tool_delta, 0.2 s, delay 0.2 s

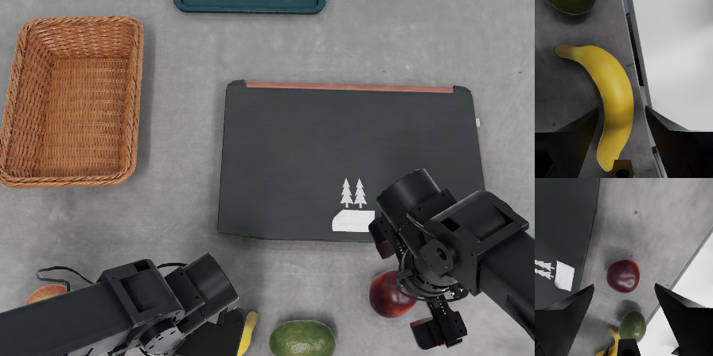R 183 772 202, -5 100 6, 34 8 -94, 88. L -103 823 129, 6 100 -3, -24 -1 -97, 65. Camera 848, 1 91 42, 100 -1 0

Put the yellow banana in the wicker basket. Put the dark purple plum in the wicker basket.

R502499545502500499497 L502497507502502501465
